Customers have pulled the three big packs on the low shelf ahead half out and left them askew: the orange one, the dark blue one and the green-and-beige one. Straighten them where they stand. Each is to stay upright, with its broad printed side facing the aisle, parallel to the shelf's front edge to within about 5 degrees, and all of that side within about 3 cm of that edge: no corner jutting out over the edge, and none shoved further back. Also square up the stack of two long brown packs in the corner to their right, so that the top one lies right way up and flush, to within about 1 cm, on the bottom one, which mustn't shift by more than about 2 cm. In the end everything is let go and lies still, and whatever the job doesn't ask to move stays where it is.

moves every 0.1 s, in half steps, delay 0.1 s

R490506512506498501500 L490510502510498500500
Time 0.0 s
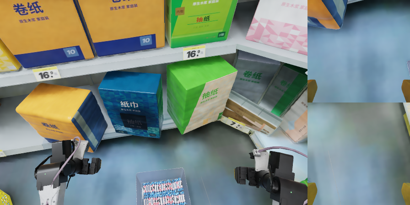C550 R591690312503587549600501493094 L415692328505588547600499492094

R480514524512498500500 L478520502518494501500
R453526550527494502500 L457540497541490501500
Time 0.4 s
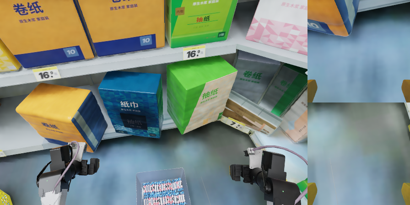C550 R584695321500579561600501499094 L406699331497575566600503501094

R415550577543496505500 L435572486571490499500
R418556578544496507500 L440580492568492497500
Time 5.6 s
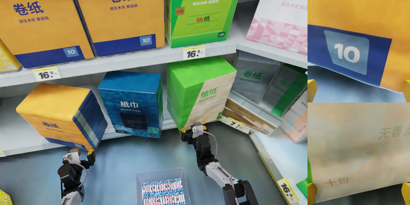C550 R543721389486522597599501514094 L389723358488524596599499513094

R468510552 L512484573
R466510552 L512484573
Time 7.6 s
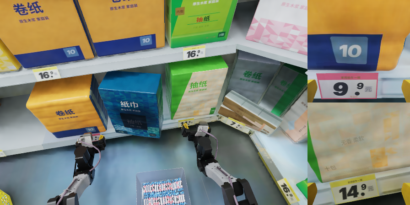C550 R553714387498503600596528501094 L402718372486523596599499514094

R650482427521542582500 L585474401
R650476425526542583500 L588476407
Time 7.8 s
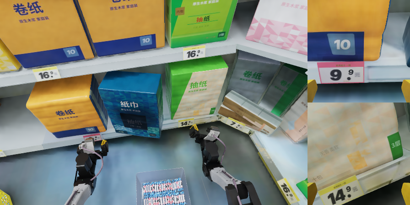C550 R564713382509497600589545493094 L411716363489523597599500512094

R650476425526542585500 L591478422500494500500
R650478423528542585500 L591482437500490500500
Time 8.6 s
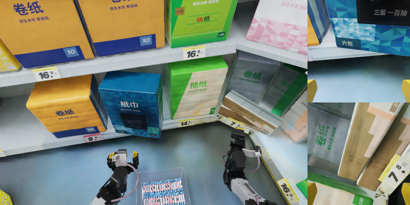C550 R607705364555496584528595486094 L453714350494524597600502506094

R607486483526524550500 L610480515506482497500
R589474514526516532500 L610484516504482497500
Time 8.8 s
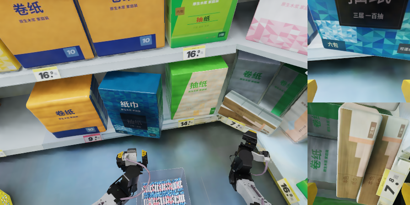C550 R617706361563502578511599489094 L465713350493524597600502507094

R563476526519508519500 L580494533504484497500
R543508529506502511500 L555502550506486497500
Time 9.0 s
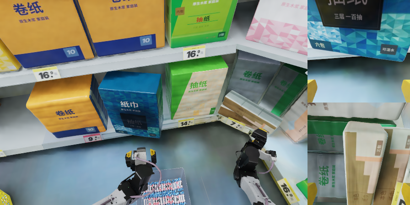C550 R625701363568499573502600499094 L477713351491524597600502509094

R523520517499498508500 L521508553504488497500
R511514508499496504500 L504508552502492500500
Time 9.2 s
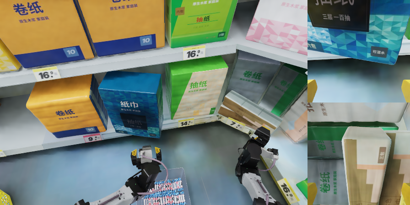C550 R627702364569500573501600499094 L479714354489523597599502511094

R507508503 L496500539502494500500
R505506503 L497494529
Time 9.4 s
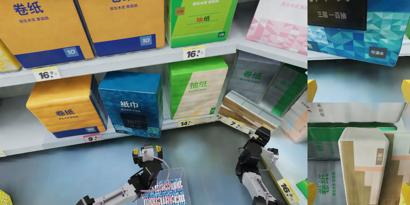C550 R627702365568501573500600499094 L480716356488523597599501512094

R507506503 L503494520
R506506501 L505492517
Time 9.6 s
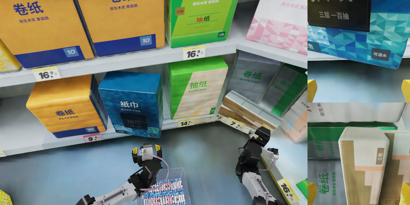C550 R627702365568501573500600499094 L479716357487523596599501513094

R506508501 L505492517
R506508501 L505494517
R506508501 L503494518
R506508501 L503494518
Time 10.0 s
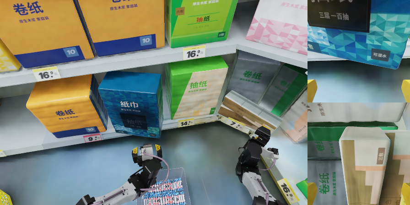C550 R627702365568501573500600499094 L479716357487523597599501513094

R504508501 L503494518
R500506502 L503494518
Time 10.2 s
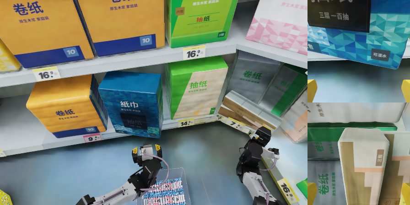C550 R628702365568501573499600499094 L479716357487523597599501513094

R500504502 L503494518
R500504500 L504496513
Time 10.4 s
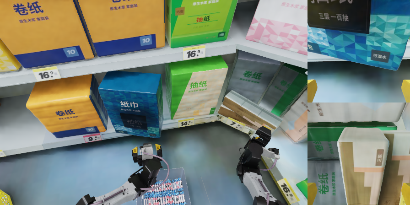C550 R628702365567501574499600499094 L479715358487522597599501514094

R500504500 L503500508
R500504500 L503502504
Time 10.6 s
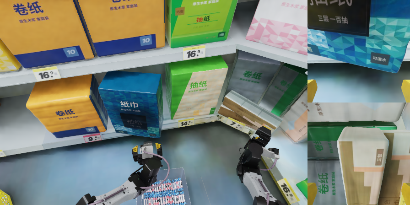C550 R628703365567501574499600499094 L480715359487522597599501514094

R502504500
R502504500
R500504500
R500504500
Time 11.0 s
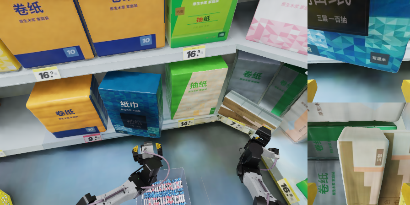C550 R628703365567502574499600499094 L480715359487522597599501514094

hold
R500504500
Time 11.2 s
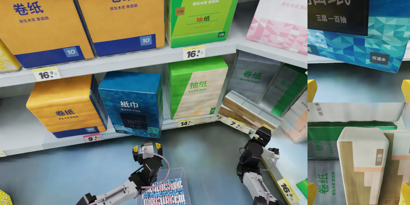C550 R628703365567502574499600499094 L480715359487522597599501514094

R500504500
R500504500
R507504505 L500506512
R515504508 L500512524
R531502517 L498524549
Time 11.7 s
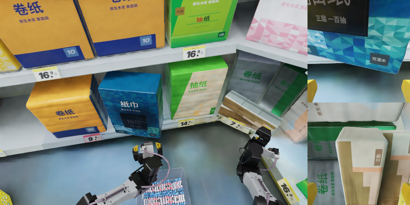C550 R628703365567502574499600498094 L480715360486522597599501514094

R541498526 L498534565
R544496531 L502534573498500500500
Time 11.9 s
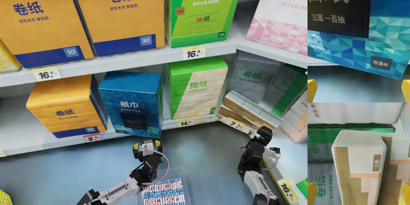C550 R632704367568502573499600498094 L479718367485522597599500515094

R540498536 L508530572
R534498535 L517512564
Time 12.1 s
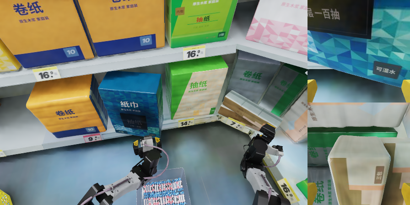C550 R636704370568503573499600498094 L479721373484523596599501516094

R530496534 L520502560
R521496527 L523498557
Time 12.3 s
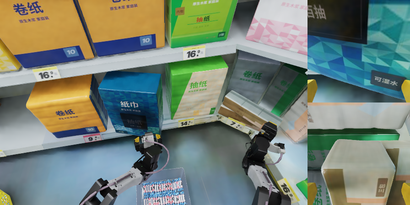C550 R639704372568503573499600498094 L480722377484523596599501516094

R515494520 L520500560
R506496511500498500487 L516504558
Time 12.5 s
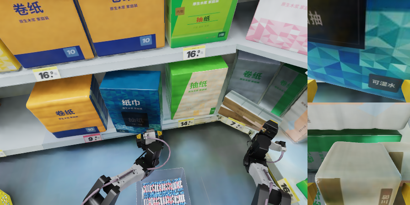C550 R641704375568503574499600498094 L483721383485522597599499515094

R503496506500498500487 L512506559
R500496502502500500476 L510508559
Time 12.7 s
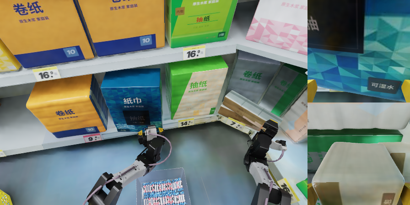C550 R641704375567503574498600497082 L485720388486522597599499515094

R502496502502500500481 L506510562
R502494502502498500483 L501512559
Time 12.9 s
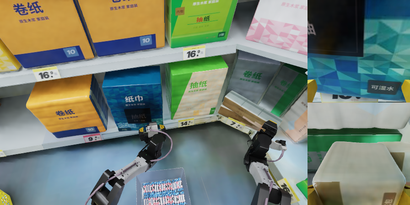C550 R641705375567504574498600497071 L486720393486522597599499514094

R503490504502498498486 L497512555
R502488510502490498487 L491512546
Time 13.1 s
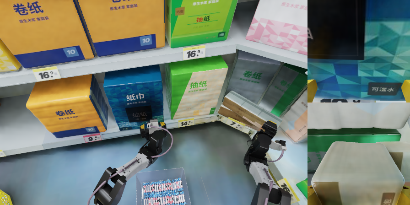C550 R641705375567504574498600497070 L487720398487522597599499514094

R501486516502484498487 L490512538
R498486525502476498490 L489510522
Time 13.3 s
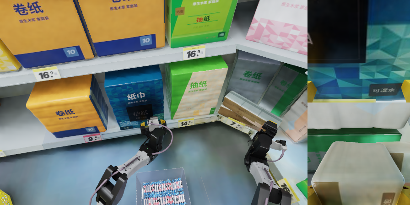C550 R642705376566504575498600497070 L487720401487522597599499514094

R493484532502468498490 L490510512
R487482533504468497490 L495508483
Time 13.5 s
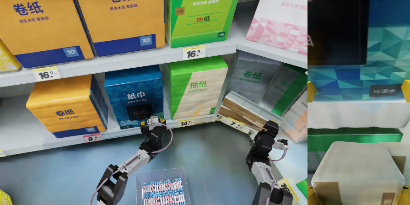C550 R643705377563504578498600497070 L487720402486522597599499514094

R481482531504468497490 L499506458
R480482526504476497490 L504502412
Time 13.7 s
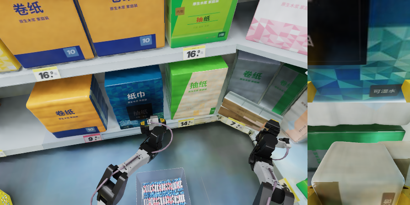C550 R644705379557504582498600496070 L486722401486523596599500514094

R479482520504482497490 L508486375
R482482513504486497514 L521452357506498497500
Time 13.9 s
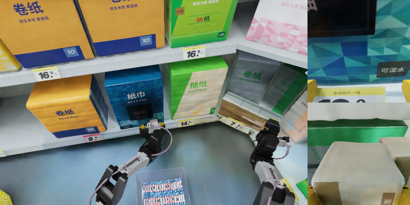C550 R643705380554505584498600496070 L486727393485527595599505514094

R485482510504490497500 L523436356511498492500
R487482506504492499514 L506448388509494492500
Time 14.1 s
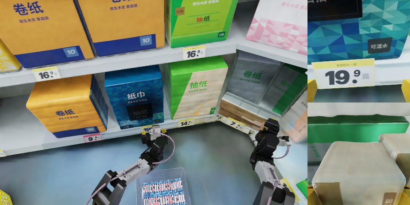C550 R642705380552504585498600496078 L489724385487526596599505512094

R490486502504496499505 L492468414507492493500
R483488483502498500509 L485482448503492495500
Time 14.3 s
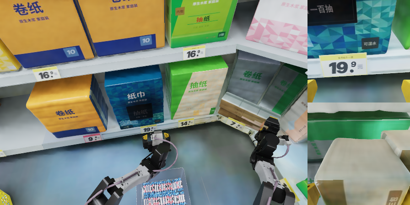C550 R642704381551504586498600497087 L491720375488523597599503511094

R474488464502498498507 L483490468502492498500
R456490442496498490500 L486486476504494497500
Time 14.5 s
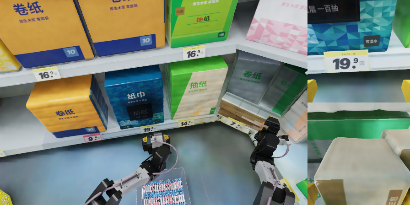C550 R641705380551505586497600496093 L491720374487523596599502513094

R442480430491498481500 L488488478
R440472443479498459500 L490488477
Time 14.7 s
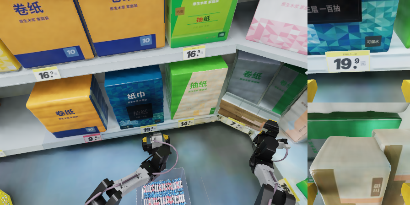C550 R638707374550507586498600493093 L490720374486523596599503514094

R437472462468496442500 L493486479
R438484478456498428500 L493486479
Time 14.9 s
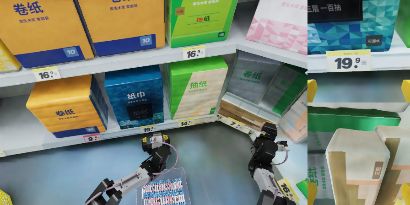C550 R635704373549506587506599490093 L490720374486523596599503514094

R444496481447500422500 L493486479
R448496480444502416500 L494486479
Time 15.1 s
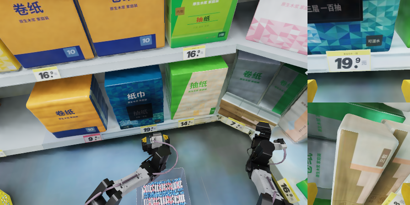C550 R628705372547509588526594476093 L490720374486523596599503514094

R452494477445502414500 L494486479
R451492476445502414500 L493484479
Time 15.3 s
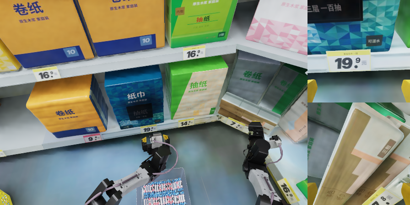C550 R625705373547511587540586468093 L490720374486523596599503514094

R453494475443502414500 L493486479
R453494475443502412500 L494486479
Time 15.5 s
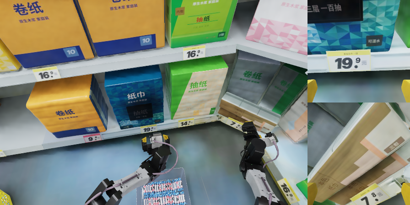C550 R620705372548514586560567456093 L490720374486523596599503514094

R457492475445504412500 L494486479
R460492478446504416500 L494486479
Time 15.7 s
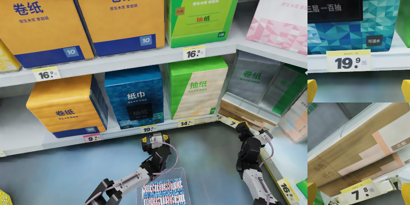C550 R617705373549515586570552451093 L490720374486523596599503514094

R465496483446504420500 L494486479
R480490503459504436500 L493486479
